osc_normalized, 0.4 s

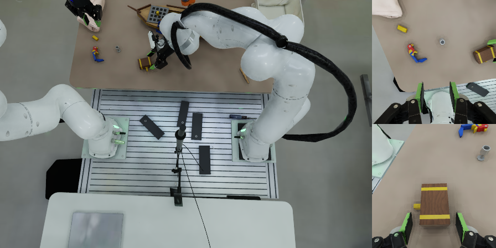R 342 168 27, -21 73 -64, 96 27 -1, 73. L 388 381 252, 0 0 -100, -18 -98 0, 45. Camera -240 -26 1003, 25 0 -97, 3 -100 1

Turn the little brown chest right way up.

[-0.011, 0.035, -0.053, 0.000, 0.000, 0.000, -0.67, 0.000, 0.000, 0.000, 0.000, 0.000, 0.000, -0.04]
